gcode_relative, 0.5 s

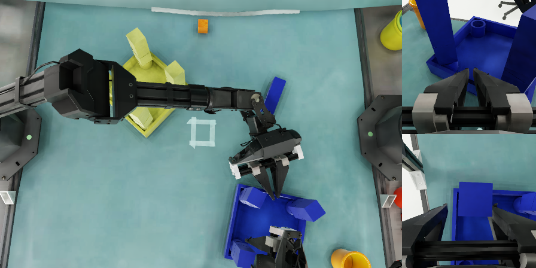R -250 -96 81, 16 52 -84, 98 -17 8, 51. L -124 -161 41, -89 -29 -35, -30 95 -2, 5. Camera -131 7 668, 21 -1 -98, 0 -100 1

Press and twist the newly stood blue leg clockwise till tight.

T1 G91 G1 X1.5 Y0.7 Z12.1 A-19.0 B4.4 C-1.4 S52.3
T2 G91 G1 X0.3 Y0.1 Z-1.0 A0.1 B-0.1 C-0.1 S4.6
